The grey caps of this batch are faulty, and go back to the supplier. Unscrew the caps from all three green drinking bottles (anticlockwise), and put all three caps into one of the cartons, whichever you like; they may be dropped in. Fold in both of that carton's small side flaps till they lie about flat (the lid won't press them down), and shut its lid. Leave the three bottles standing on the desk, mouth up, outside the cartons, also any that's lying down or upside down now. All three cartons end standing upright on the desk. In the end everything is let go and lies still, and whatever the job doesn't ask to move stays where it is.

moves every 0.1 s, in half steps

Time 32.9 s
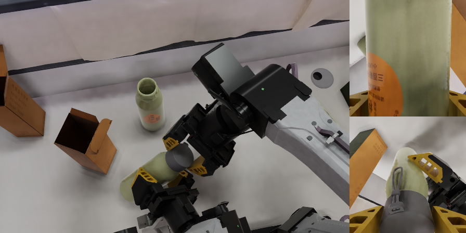C570 R505651284445580475572530438046 L492668282450531581423441475057

R498502502504500498460 L500496502
R498502502504500498460 L500496502
R498502502504500498460 L500496502
R500496504522472506490
R502490504541446514490
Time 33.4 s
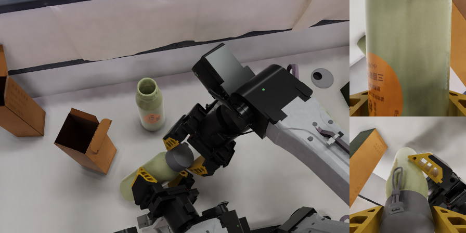C570 R505651284445580476574532441046 L492668282450531581423441475057

R501490506566410524490
R499490506585384532490
R499490506599364538490
R499492506605356540490
R499490508607352540490
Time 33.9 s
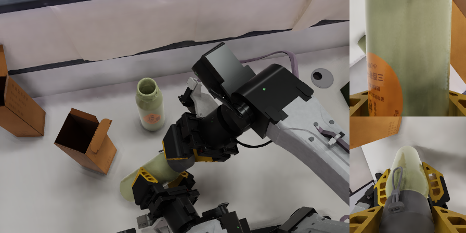C570 R505650284445580476579559517046 L492667282451530582424440476057

R499488510609352541490
R501488512605358540490
R503486514603362538490
R509480515574400529490 L502496502
R513472515546438519490 L504496502
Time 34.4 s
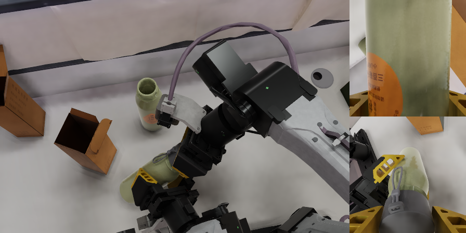C570 R506648284445580476522542588046 L492668282450532581423441476057

R520468520525468508490 L504496502
R524466522514484503490
R505458531514490499490 L522496526503496492490
R478448540518492498490 L541494552505490486490
R437432552526494501490 L562486584506486484490
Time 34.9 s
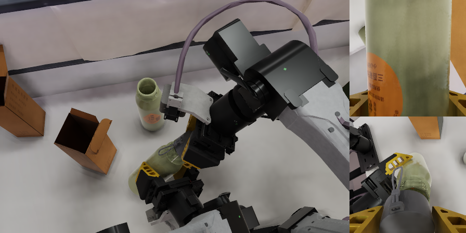C570 R507638288445581479514533593046 L495666287449534579418454467057

R408428553528496501490 L573486601505486490490
R391430544524502504490 L577492616507488491490
R387438543522508506490 L581496620511488487490
R388436541521516510490 L571510621513488487490
R386434539523518514490 L567520621514488483490
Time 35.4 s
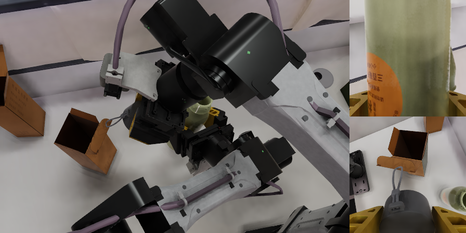C570 R485622294439579494510516598046 L510662311446536576416478451057

R382450533519522514490 L558520624514488479490
R381464527515526511490 L554518626514490477490
R392518516510530497490 L542518623512492481490
R403562509506534484490 L535520616508496485490
R429586507504532476490 L522556581
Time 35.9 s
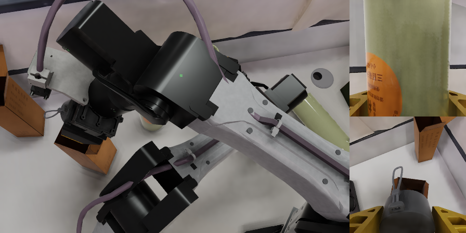C570 R463621293436576507519507598046 L518661336447535577420509441057

R449590511504532476490 L512588547489502507490
R469574513508526479490 L508598517485506515490
R481568510506522480490 L511592507485506513490
R487550513506516484490 L508566501487506511490
R489538515505512488490 L506550501489504513490
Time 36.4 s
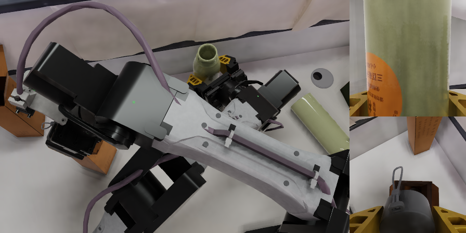C570 R458630292445582515530503595046 L519670340447536576420509440057

R490528515505508492490 L504546500489504513490
R491524513503504494490 L504544500489504513490
R489524511503502494490 L504542500489506513539
R489522509503502494490 L504540500489506511539
R489522509503502494490 L504542498489504513530
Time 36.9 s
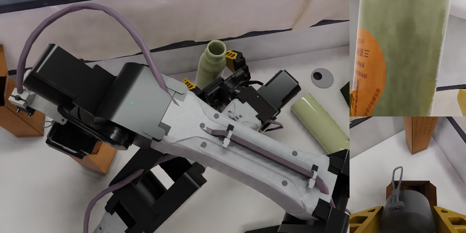C570 R459630292446582516532502595046 L519670341446535577420510440093

R489522509503502494490 L502546496485504513500
R489522509503502494490 L504546496485506511500
R489522509503502494490 L508546499485506509500
R489518507 L506546499485506509500
R493508505 L529538475483508508500
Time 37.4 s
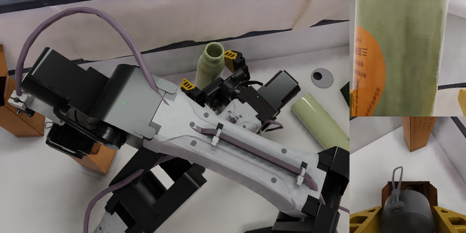C570 R458634293448584517533501595046 L518670340446535576420508440093

R496498504 L551530449479512508500
R496494504 L560516441485510505500
R496494502 L570508440492508499500
R496494502 L555514453496504500500
R496494502 L541524466498500500500
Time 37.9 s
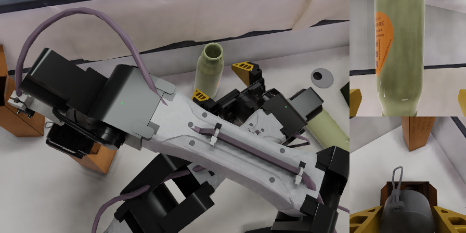C570 R458634293449584517533500594046 L525662330447535577419503442093

R496494502 L533536473
R496494502 L531540475493500505500
R498496502 L526544482491502505500
R498496502 L523548490492502503500
R498496500 L519550494489504505500
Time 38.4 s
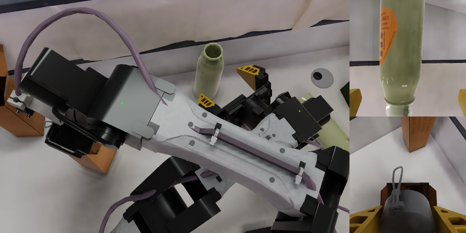C570 R457634294448584518533500594046 L527660327446534577420506441093

L517550494487504507500
L517552494487504509500
L515552493487504511500
L517552494487504509500
L517552494487504511500
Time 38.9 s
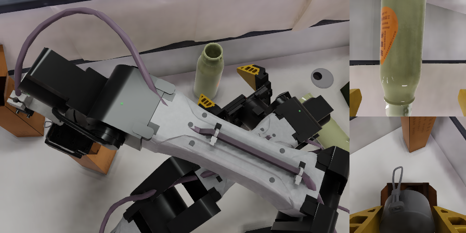C570 R457634293448584518533500595046 L527660327446534577420507440093

R500496500 L517552494485504511500
L517552494485504511500
L517552494487506509500
L517552494487506509500
L515552493485506511500
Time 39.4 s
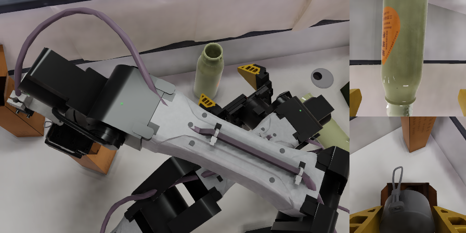C570 R457634293448584518533500595046 L528660327446534577420507440093

L511552491485506513500
L511552491485506513500
L511552491485506513500
L513550491485506513500
L513548491485506513500
L513548491485506513500
L513548491485506513500
L513548491485506513500
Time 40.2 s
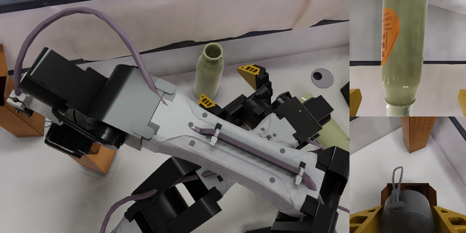C570 R457634293448584518533500595046 L528661327446534577420507440093

L513548491485506513500
L511548493485504511500
L509540495487502507500
L504522496492500501500
L504506498
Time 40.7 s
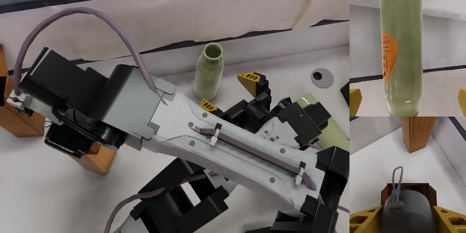C570 R457634293448584518533500595046 L529667326445535576419499442093

L504502498
L504502500
L504502500
L504502500
R494508501 L504502500
R490518503498500502490 L504502500
R492518503 L504502500
R498524500 L504502500
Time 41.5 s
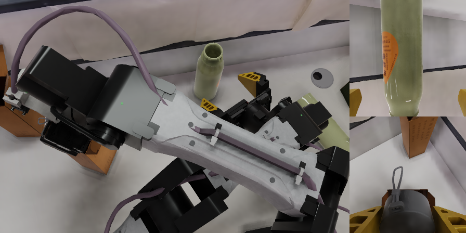C570 R456632294445581519533500595046 L529666326445535576419500442093

R504528496495500493490 L504504498
R504528496495500493490 L502504498
R504528498495500493521 L502504500
R504528496495500493521 L502504500
R504528496495500493518
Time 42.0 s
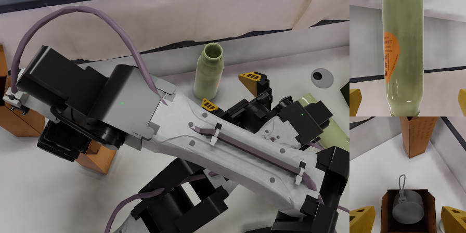C570 R456632294445581519533500595065 L529667326445536576419500442093

R504528498495500493500
R504528496495500493500
R504528498495500493500
R527488513496502502529 L480524482492494481500
R549450529497502508529 L459544462484486462500
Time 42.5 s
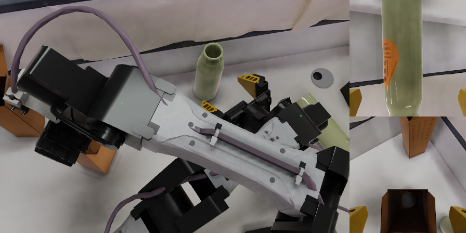C570 R456633295446582519533501594087 L528671324446540574419499441093

R580430544500502516514 L440544434480476442500
R601408558505500527500 L435514419485468424500
R621414554511498527500 L436494409490462413500
R628440547510496519500 L437494405491456411500
R631492539506496503500 L439498400488454412500
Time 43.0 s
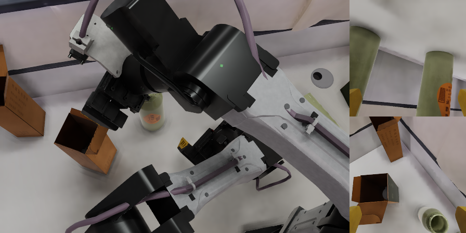C570 R478618309437573527540501591093 L516676307457568559436523427093

R633526537501496492500 L446500396488454412500
R632552529497496486500 L458488397490456413500
R630560525497496486500 L468476398492456413500
R625566516495496485500 L482452412497460411500
R624570510494496483500 L494434419500462412500
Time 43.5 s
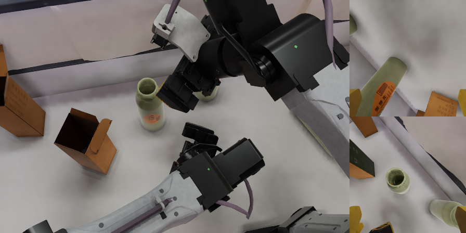C570 R506627318447579530547498588093 L507671289484585550474545415093

R622572508493498485500 L496416437502460414500
R622574510493500485500 L491408447500458418500
R624572508493504487500 L493400467496454419500
R622570506493504489500 L494398477490450419500
R622566502493506491500 L495402493483446422500
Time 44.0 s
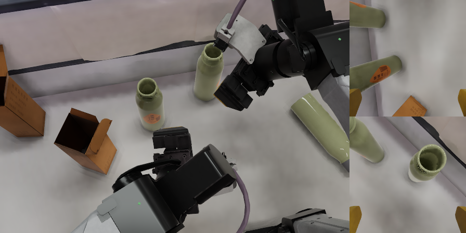C570 R533642324459586530556498583093 L506652282514585551521548415093

R623564500495508493500 L494400499479442424500
R621564492495508493500 L492412503475442429500
R622564486496510496500 L491420507470442433500
R621564478496510496500 L491430507472448441500
R620564469496510498500 L493436507473452445500
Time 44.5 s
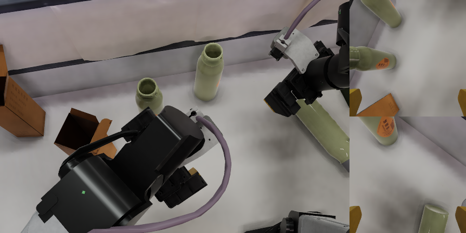C570 R561655324470590531568498573093 L502636285527584547564521426094

R615566457494512499500 L497450506478462456500
R611570450494512499500 L497460506479468464500
R604570440494512501500 L500476500486480475500
R599568433494512501500 L502484498492488483500
R581564429494510503500 L500488496497494488500
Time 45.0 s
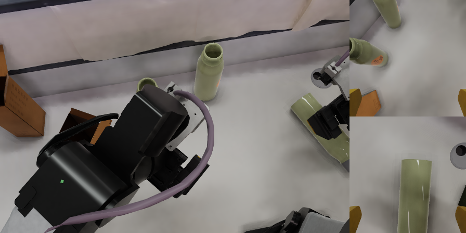C570 R587667315478593531580498561093 L502632286532584543577503436094

R565560432494508503500 L498488498499496490500
R544552442493504505500 L498488498501496492500
R533546449493502505500 L498488498501496492500
R513536465495500506500 L498488500501496492500
R500528476497498506500 L498488498501498494500
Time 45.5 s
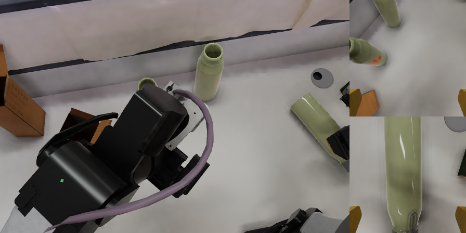C570 R597672307481593530583499555093 L502632286533584543577502437094

R492522483497496506500 L498488498501498494500
R490520483497498508500 L498488500501498494500
R489520485497498508500 L498488500501498494500
R489520485497498508500 L498490500501498494500
R489520485497498508500 L498490498503498492500
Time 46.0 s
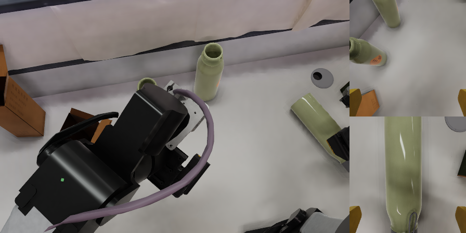C570 R598673307481593530583498556093 L502631286533584543577502437094

R489520485497500508500 L496490498503498492500
R489520485497500508500 L496490498503498494500
R487518485495500508500 L496490498501498494500
R489518485495500508500 L496490498503498494500
R489518485497500508500 L496490498503498494500
R489518485497500508500 L496490498501498494500
R489518485497500508500 L496490498503498494500
R489518485497500508500 L496490498503498492500
R489518485495500508500 L496490498503498494500
R489518485497500508500 L496490498501498494500
R489518485497500508500 L496490498503498494500
R489518485497500508500 L496490498503498494500
R489518485495500508500 L496490498503498494500
R489518485497500508500 L496490498503498494500
R489514489497500508500 L496490498503498494500
R491512489497500508500 L496490498501498494500
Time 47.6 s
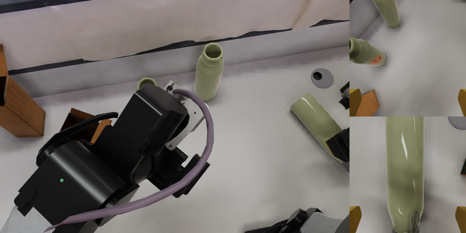C570 R597674306481593530583499556093 L502631286533584543577502437094

R491512491497500506500 L498492498501498494500
R491512491497498506500 L498494500
R491512491497498506500 L500496500
R491512491497498506500 L500496500
R491512491497500506500 L500496500
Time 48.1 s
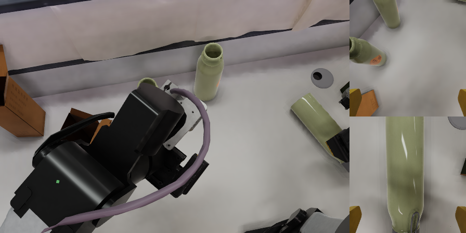C570 R597674306480593530583499556093 L502631286534584543578501437094

R491512491497500506500 L500496500
R491510493499500506500 L500496500
R493508493 L500496500
R493506493
R494506495
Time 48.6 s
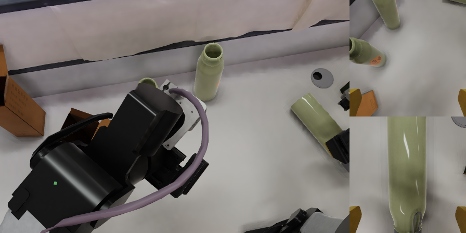C570 R597674305480594529583500556093 L502630286535583543578500437094

R492506497
R492506497
R492506495
R470550497497498512500
R450596497494496518500
R448610499490496517500
R452598501489498513500
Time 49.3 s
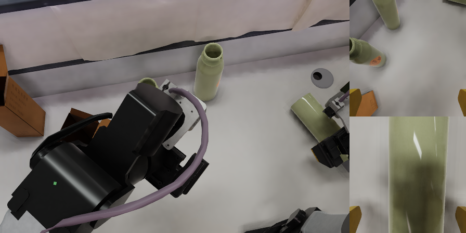C570 R593688306477593527581503558093 L502630286535583543578500437094

R467568507493502507500
R474554503493504507500
R480534496493504505500
R484518494493504505500
R487508493496502504460
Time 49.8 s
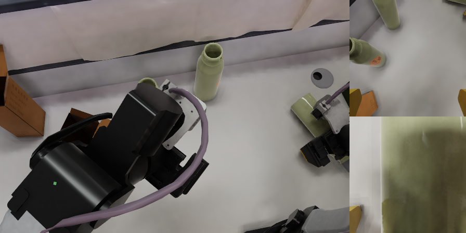C570 R591696308476593526581505558083 L502630286535583543578500437094

R489508493496502504460
R487508493496502504460
R487508493496502504460
R487508493496502504460
R489508493496502504460
